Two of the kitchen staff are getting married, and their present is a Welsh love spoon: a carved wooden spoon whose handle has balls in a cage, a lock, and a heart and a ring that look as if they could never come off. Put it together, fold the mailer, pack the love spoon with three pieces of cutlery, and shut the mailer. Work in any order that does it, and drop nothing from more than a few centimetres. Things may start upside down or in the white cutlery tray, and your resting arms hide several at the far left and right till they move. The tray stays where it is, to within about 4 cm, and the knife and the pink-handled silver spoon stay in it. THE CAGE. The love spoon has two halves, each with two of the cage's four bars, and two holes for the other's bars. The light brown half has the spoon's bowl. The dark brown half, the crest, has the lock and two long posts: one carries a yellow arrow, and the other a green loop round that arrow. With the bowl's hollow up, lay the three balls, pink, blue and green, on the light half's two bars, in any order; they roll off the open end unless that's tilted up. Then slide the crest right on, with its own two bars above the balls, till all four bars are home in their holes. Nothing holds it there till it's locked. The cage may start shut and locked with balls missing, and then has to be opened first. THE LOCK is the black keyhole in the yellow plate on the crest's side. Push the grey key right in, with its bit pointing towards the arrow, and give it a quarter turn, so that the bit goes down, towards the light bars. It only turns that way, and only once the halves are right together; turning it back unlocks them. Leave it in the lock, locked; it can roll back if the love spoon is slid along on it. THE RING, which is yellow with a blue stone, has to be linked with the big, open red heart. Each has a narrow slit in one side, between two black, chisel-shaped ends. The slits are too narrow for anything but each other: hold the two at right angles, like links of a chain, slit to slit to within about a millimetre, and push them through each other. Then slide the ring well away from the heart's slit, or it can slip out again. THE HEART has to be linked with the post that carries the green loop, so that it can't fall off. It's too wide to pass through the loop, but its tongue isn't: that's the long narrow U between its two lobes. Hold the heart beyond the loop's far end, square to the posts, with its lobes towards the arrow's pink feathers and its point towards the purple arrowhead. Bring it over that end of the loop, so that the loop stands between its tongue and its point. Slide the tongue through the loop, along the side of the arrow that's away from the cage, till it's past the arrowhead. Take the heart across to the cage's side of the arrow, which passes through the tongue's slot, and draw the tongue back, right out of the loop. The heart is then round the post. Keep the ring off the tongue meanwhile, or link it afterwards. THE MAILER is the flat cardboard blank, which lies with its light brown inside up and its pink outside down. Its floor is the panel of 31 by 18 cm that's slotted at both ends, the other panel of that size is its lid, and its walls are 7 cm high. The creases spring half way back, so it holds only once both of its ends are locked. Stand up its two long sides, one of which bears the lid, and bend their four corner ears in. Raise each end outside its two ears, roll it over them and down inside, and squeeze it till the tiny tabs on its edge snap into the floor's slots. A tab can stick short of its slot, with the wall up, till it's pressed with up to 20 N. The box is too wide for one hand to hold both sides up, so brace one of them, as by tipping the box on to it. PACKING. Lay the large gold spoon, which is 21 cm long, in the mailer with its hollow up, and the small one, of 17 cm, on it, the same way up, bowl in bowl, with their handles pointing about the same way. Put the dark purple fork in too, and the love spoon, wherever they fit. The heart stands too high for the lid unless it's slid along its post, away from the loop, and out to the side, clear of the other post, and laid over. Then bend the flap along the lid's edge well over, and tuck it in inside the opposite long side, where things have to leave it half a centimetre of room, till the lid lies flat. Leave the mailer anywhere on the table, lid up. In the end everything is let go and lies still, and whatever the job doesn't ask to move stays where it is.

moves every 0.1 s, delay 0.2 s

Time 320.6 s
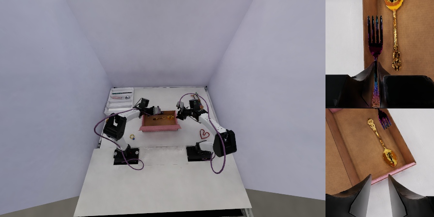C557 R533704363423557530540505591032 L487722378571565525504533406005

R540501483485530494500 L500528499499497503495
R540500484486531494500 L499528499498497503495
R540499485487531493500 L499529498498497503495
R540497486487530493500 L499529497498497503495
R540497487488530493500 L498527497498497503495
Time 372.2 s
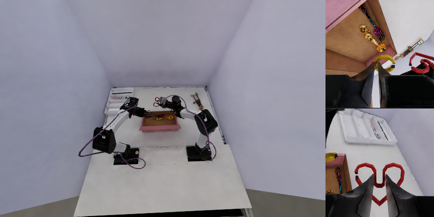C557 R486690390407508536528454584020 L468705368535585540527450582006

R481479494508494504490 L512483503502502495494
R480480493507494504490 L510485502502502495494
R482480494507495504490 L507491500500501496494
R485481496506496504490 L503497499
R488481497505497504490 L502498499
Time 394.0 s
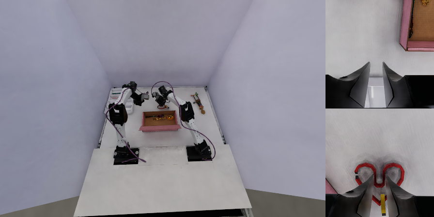C557 R495736413454586521540499592020 L451713399549587506505504400022

L500506493495500499500
L500506493495500499500
L500506493495500499500
L500504495497500499500
L500501496
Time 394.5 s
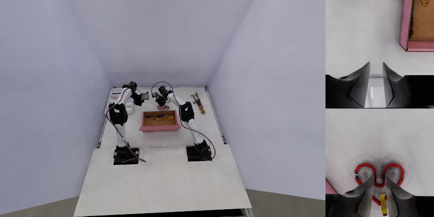C557 R495736413454586520540500592020 L451714398549587505505503400022

L500499497
L499499497
L499499497
R500500500500500500520 L499499497
R500500500500500501520 L499499497
R500500500500500501519 L500499497
L500499497
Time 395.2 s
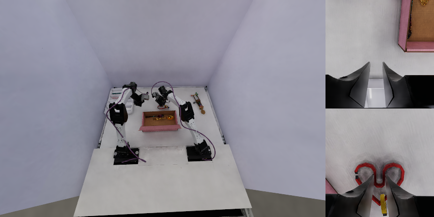C557 R495736413454586520540500592029 L451715398549587504505501400022

L500499498
L500498498
L500498499
L500498498
L500498499
L500498498
L500498498
R500497501 L500498498
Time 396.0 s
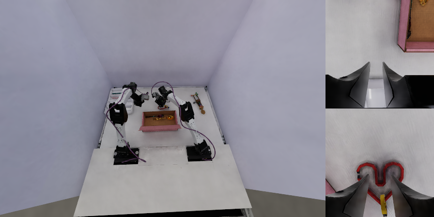C557 R495736413454587520540500592039 L451715398549587503505501400022

R500496501 L500498498
R500496501 L500498498
R499496500 L500498499
R499497500 L500497499
R499497500 L500497500
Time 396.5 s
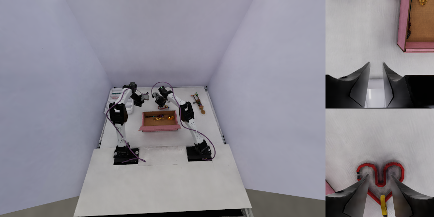C557 R495737413454587520540500592039 L451715397549587503505500400022

R500496500 L500497500
R500497500 L500497500
R500496500 L500497500
R499496500 L500497500
R499496500 L500497500
R499496500 L500497500
R500496501 L500497500
R500496501 L500497500
R500496500 L500497500
R499496500 L500497500
R499496500 L500497500
R499495500 L500497500
R499495500 L500497500
R500495500 L500497500
R500496501 L500497500
R503481499 L500498500
R507467497 L500497500
R508458495 L500498500
R516447494502501501500 L500497500
R524436497504504502500 L500497500
R529433499506505503500 L500497501
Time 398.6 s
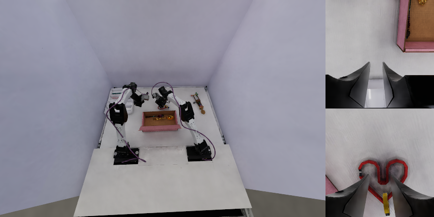C557 R496737411456588517540502592039 L451715397549587502505500400022

R538441498506508502508 L500497501
R543455495505510502508 L500497501
R546466494504511501506 L500497501
R533473500505509501500 L500497501
R533471505507510501506 L514499502500500499500
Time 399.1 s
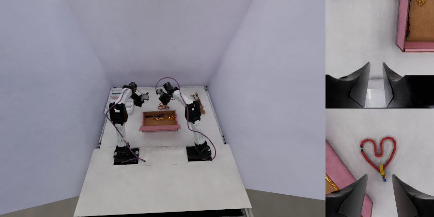C557 R507720408455586523546500589046 L451715397549587502505500400022

R535470505508510501506 L528501504500500498500
R544470500508512501505 L541503505500499497500
R537470504508510501500 L538503506
R538469506509511501506 L542505509500498497500
R538471506510511501506 L542507512500497497500
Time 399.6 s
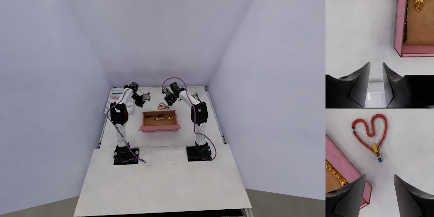C557 R520716406457585529556500583052 L455715396550586501504499400022

R545476500508512500500 L546509515500496497500
R537478501507510500500 L537509515501496498500
R538475504509511500506 L533508513501497498500
R539478503509511500506 L525505513501497498500
R547481499508513500500 L523505514501497498500
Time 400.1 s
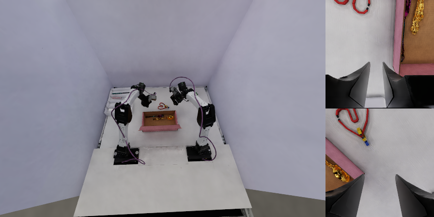C557 R534710405460583539566497575058 L469717396552585499504497400022

R539481502507511499500 L518505514502497498500
R540481504508511499500 L519506512501498498500
R540483503509511499500 L522506510
R547487498508512500500 L525506510
R540486500507511500500 L522507510
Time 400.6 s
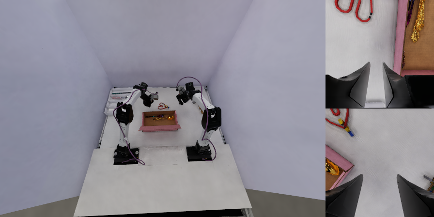C557 R548707404464581547574494567063 L473717398553585500506497400022

R540485503509511500500 L522506511
R538487503509511500500 L522506512502498498500
R544491499508512500500 L523506512502498498500
R537490501507510499500 L521506511502498498500
R539489502508510499500 L522505511502498498500
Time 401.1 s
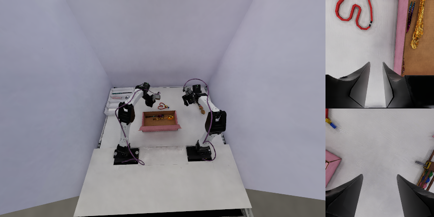C557 R562707402470578554582493556063 L477718398553585500506496400022

R538492501508510500500 L523505511502498498500
R545495498508511500500 L525505512502498498500
R537493500508509500500 L523506511
R536493502508508500500 L523507511
R535494502509508500500 L523507511
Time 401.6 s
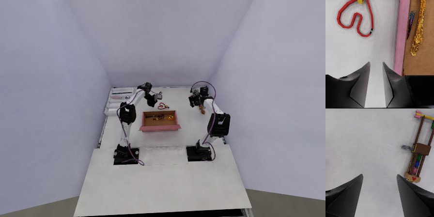C557 R578709401478576561590491543063 L482718399554584500507496400022

R541498500509509500500 L524506512502498498500
R535496500508508499500 L521506511502498498500
R535497502509507499500 L522506510
R533498504509507499500 L523506511
R538502502509508499500 L525506512502499498500
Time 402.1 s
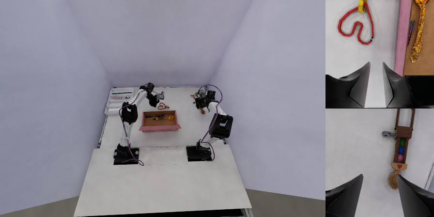C557 R592713399486574566595491530063 L486719399554584500507495400022

R534500502508507499500 L523506510
R524504508507504499500 L519509509
R513509512506501499500 L516510507
R510514513505501499500 L515511509
R508519511 L515511509
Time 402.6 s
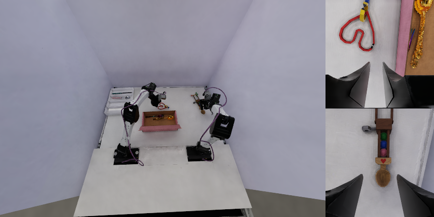C557 R603715398492570571597490521063 L490720400555584500507495400022

R508514508 L515511508
R508505507 L515513508
R507500506 L516514508
R506500504 L517516508
R504501503 L517518507
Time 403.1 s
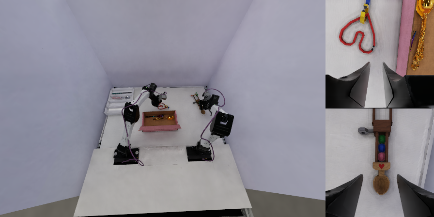C557 R604720401492568573597489521063 L492721400555583500507495400022

R504502503 L516519506
R504502502 L515520505
R504502502 L513518505
R504502502 L512518504
R504502502 L510517503
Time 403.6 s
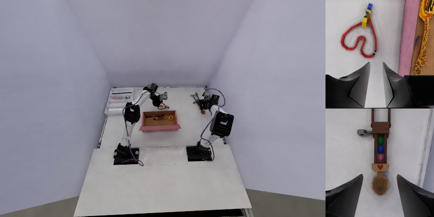C557 R604720401493567573597488520063 L494722401556583501507497400022

R504502502 L509517503
R504502501 L509516503
R504502502 L509516503
R504502501 L509516502
R503502502 L509515503
R503502502 L509514503
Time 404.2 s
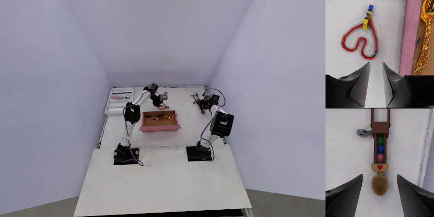C557 R604720401493567574597488520063 L495723402556583501507497400022

R503502501 L509514503
R503502501 L509514503
R503501501 L508514503
R503501501 L508513502
R502501501 L505507503
R502501501 L502502504
R502501501 L501501504
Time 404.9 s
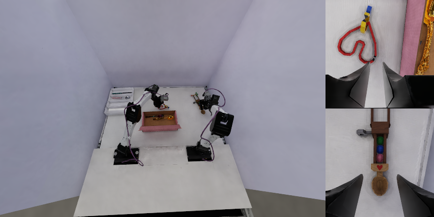C557 R605720401493567574597488520063 L496726401556583500507495400022

R502501501 L500501503
R502501501 L500501503
R503501501 L500501503
R502501501 L500502503
R502501501 L500501503
L500501503
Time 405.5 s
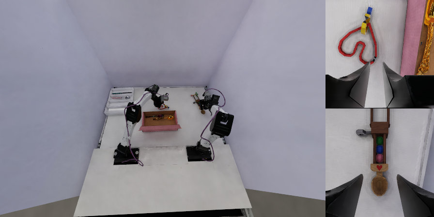C557 R605720402493567574597488520063 L497726402556583500507496400022

L500502503
L500501503
L500501503
L500501503
L500501503
L500501503
L500501503
R500507505 L504510502501499500500
R499515508 L507517501
R499520510 L508523499
R498515507 L506519498
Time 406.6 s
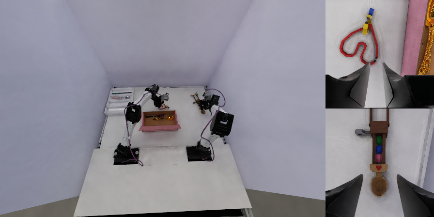C557 R605721402493567574597489520063 L497727402557582502508496400022

R498511506 L505516499500500500500
R498508505 L504513501
R497510505 L503513501
R496513503 L503514500
R495511502 L503512498
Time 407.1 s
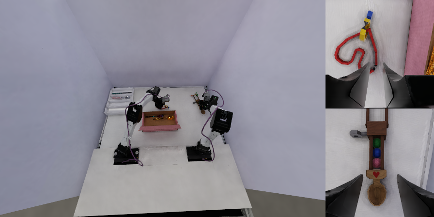C557 R606726405493567574597488520063 L500732402557582502508497400022

R495510502 L503512498
R495510502 L503512498
R494511502 L502513498
R494510501 L501512498
R494507500 L500509497
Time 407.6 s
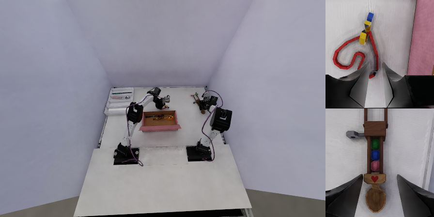C557 R607730406493566574597488519063 L501735402558582502508497400022

R494504499 L500506498
R494503499 L500504498
R494504498 L499504498
R493504498 L499504498
R493504498 L499504498
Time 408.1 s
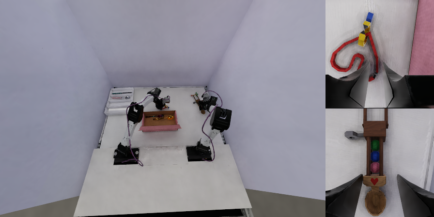C557 R607731407493566575597488519063 L501737402558582502508497400022

R493504498 L499504498
R494504498 L499504498
R494504498 L499504498
R495504497 L499504498
R497504497 L499504498
R497504497 L499504498
R498503498 L499504498
R498503498 L499504498
R498503498 L499503498
R498503498 L499502499
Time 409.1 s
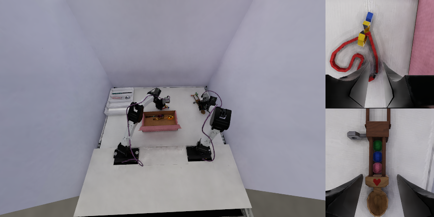C557 R606731407492566574597489520063 L501737402557582502508497400022

R498503498
R498503498
R499502498
hold
hold
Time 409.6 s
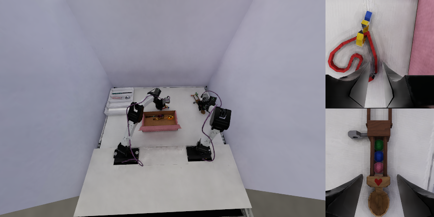C557 R605732407493567574597489520063 L501737402557582502508496400022

hold
hold
hold
R500499500500500500460 L501500500500500499477
R500499500500500500460 L501500500500500499477
R500499500500500500460 L500500500500500499485
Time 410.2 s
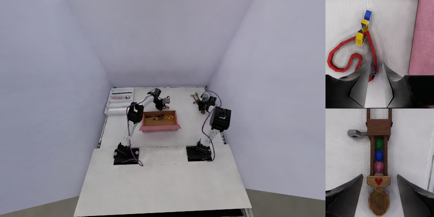C557 R605732407493567574597488519058 L501738402557582502508496400018

R500499500500500500462
R500499500500500500462
R500499500500500500462
hold
hold
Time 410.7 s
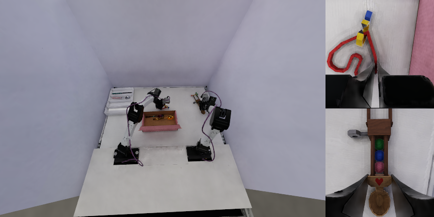C557 R605732407493567574597488519040 L501738402557582502508497400004

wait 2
R499482500 L500483499
R499464499 L500468498
R489458495500496502490 L496453499498498500497
R480454493501493503490 L494440500498497499497
R480461497503493502490 L494445502499497498497
R473466496504489503490 L482453499493491498497
R468470495504487504490 L469457498488485497497
R473473497504489504490 L471460501490486497497
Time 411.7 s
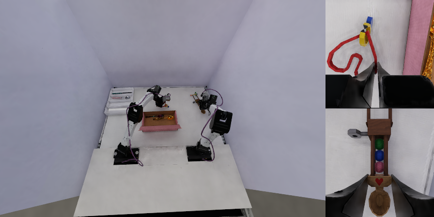C557 R601724403490570571597491522040 L501729402557582501509495401004

R469472494504487504490 L467457503490483495497
R465474491504485505490 L468453501489482494497
R459475487503483506490 L468448497487480492497
R455474485503482506490 L465441498487478491497
R453476484503481507490 L464438496487477491497
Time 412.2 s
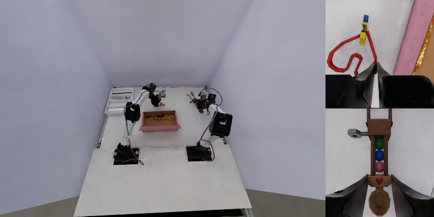C557 R592719400480569569595495532040 L489725402556583499528480406004

R453478482502481507490 L465437494487477491497
R454480481502481507490 L468439491487478491497
R454481480502481507490 L470441488486478490497
R453481480502481508490 L471443486486478490497
R453481480502482508490 L471444485486477490497
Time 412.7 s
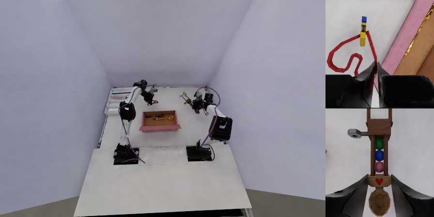C557 R577713395464567564587501548040 L475715403560580501551462423004

R453481480502482508490 L472445484486477490497
R453482480502481508490 L473447482486477490497
R454482479502481508490 L475452478484478489497
R454483479502481509490 L475457476483478489497
R454483478502481509490 L477459475483478489497
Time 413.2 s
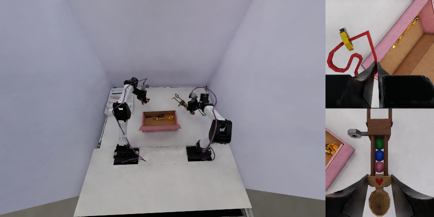C557 R562709389449565556577506563040 L463704400565576505566447447004

R454483478502481509490 L478460475484478489497
R454483478502482509490 L479460475484478488497
R454484477501482509490 L480460475485478488497
R454484477501482509490 L481462474485478488497
R454485477501482510490 L482464474485478488497
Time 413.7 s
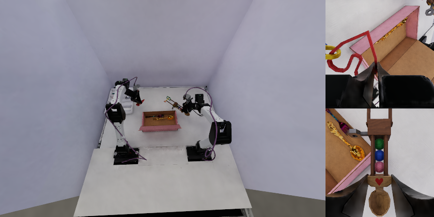C557 R546707382435562545563511577040 L453698394569572508572433479004

R455485477501482510490 L484465474486478487497
R455485477500482511490 L485466476486478487497
R455485479501482511490 L485467476487478487497
R454486480501483511490 L485469478488478487497
R454487482501483511490 L486471478488478486497
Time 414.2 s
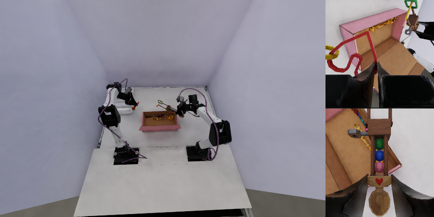C557 R531705374424558530547516587040 L445692385573567513566426513004

R454489483501483511490 L487471478488478486497
R454491483500482511490 L487472479489478486497
R454491484500482511490 L488473479489478486497
R466489490501487510490 L493476486493484489497
R468486492502488510490 L495477487494486489497
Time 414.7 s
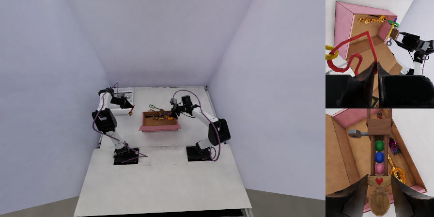C557 R516705366417553514529520594040 L438689376576561521549424544004

R471483495503489511490 L498479488495487489497
R469484494503488511490 L498482486494487489497
R474485495502489509490 L498481490497489491497
R477484497502490509490 L504481495500493493497
R479483498502491509490 L509483497502496495497
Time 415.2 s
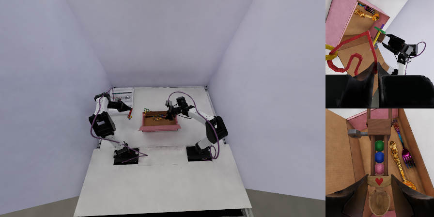C557 R506707362413549504517522596040 L436688370577557527533427560004

R479483498503492509490 L512486497502497495497
R480484497502492508490 L512486497502497496497
R481484498502492508490 L513485497503498496497
R482485498502492508490 L513485498503498496497
R483485498502492508490 L512486498503498496497
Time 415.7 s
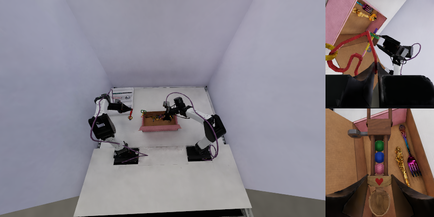C557 R502707360412547499511523597040 L437688369577556530528428563004

R484484498502493507490 L511486498503498496497
R486483499502494507490 L508485498503499496497
R488483501503494507490 L506484499503499496497
R490484502503495507490 L504484499503500497497
R491484502502495507490 L504485499503500497497
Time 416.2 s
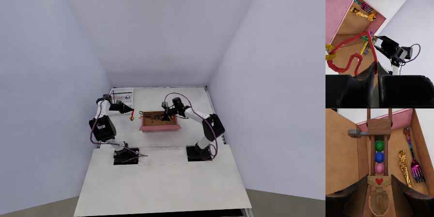C557 R499707359411546496508524597040 L440688369577556531526428564004

R491484502502495506490 L504485498504500497497
R492485501502495506490 L504485498504500497497
R492485501502495506490 L504485498503500497497
R493485500502495506490 L505485497503500497497
R493486501502495506490 L505484497503500497497
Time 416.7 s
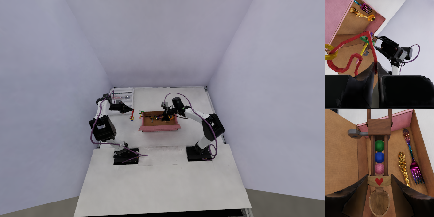C557 R498707359411545496507523597040 L440688369577556532526428564004

R492486500502495506490 L505485497503500497497
R493486500502495506490 L504485497503501497497
R493486501502495506490 L504485497503501497497
R493486501502495506490 L504485497503501497497
R493486501502496506490 L504485497503500497497
R493486501502496506490 L504485497503500497497
R493486501502496506490 L504485497503501497497
R493486501502496505490 L504485497503501497497
R493487500502496505490 L504485497503501497497
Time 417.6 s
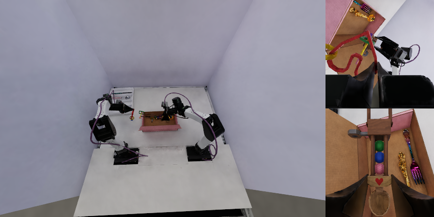C557 R498706359411545496507523597040 L440688369577556532526428564004

R494487501502496505490 L504485497503500497497
R494488501502496505490 L504485497503500497497
R494488501502496505490 L504485497503501497497
R494489501502496504490 L504485497503501497497
R494489501502497504490 L504485497503501497497
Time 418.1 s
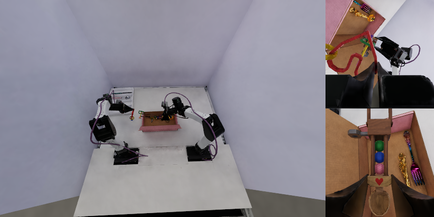C557 R498706359410544495506523597040 L440688369577556532526428564004

R495489502502497504490 L504485497503500497497
R495490501501497504490 L504485497503500497497
R495490501501497504490 L504485497503501497497
R497494500500499502490 L506492498501501498497
R498498500498500501490 L508499500499501499497
R499498499 L508499500
R498497499498500501490 L510498500498501499497
R498497498497500501490 L510496500498501499497
R497496498497500502490 L511495500498501499497
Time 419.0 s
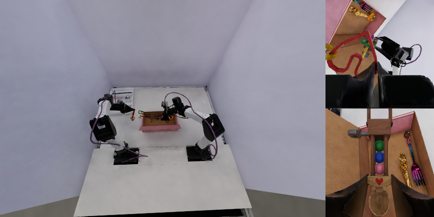C557 R498705359410544495506524597040 L442689369577556530526428565004

R497496498497500502490 L511495500497501499497
R497495498497499502490 L509495500
R497495497497499502490 L509495500498501499497
R497495497497498503490 L509495500498501499497
R497495497497498503490 L509495499
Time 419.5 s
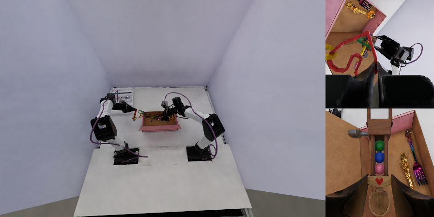C557 R498705358410544495508528596040 L446688369578556527527430566004

R497495497498498503490 L506495500
R497495497499498503490 L503496500
R497495498499498503490 L501496500
R497495498499497503490 L500496499
R497495498500497503490 L500496499
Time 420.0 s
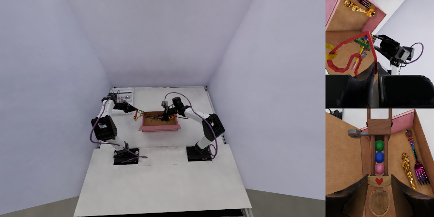C557 R498705358410543495509530595040 L448688370579556526527430566004

R497495497500497503490 L500496499
R497495498500497503490 L500496499
R497495498500497503490 L500496499
R497495498500497503490 L501496499
R497495498500497503490 L500496499
R497495498500497503490 L500496499
R497496498500498502490 L500496499
R498497499 L500496499
R498497500 L500496499
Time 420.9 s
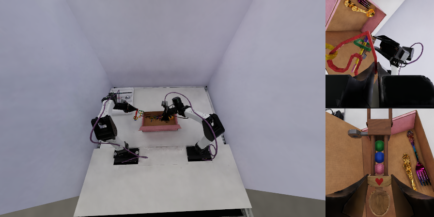C557 R497705357410542493507531595040 L448688370579556526527430567004

R499498501 L500496499
R499498501 L500496499
R499498501 L500496499
R499498501 L500496500
R499498501 L500496500
R499498501 L500496500
R499498501 L500496501
